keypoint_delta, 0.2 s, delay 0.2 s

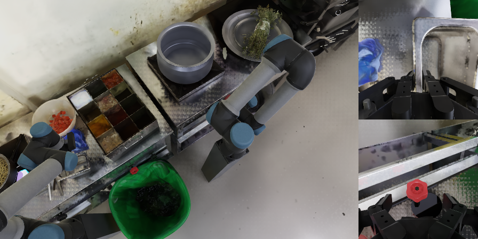R 273 1370 637, -53 83 14, -80 -44 -40, 85. L -575 1158 260, 9 97 -22, 38 -24 -89, 8. Camera 1214, 0 92 39, 100 0 0

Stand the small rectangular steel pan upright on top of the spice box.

R500500500496498498504502502 L500488501496501509502498495
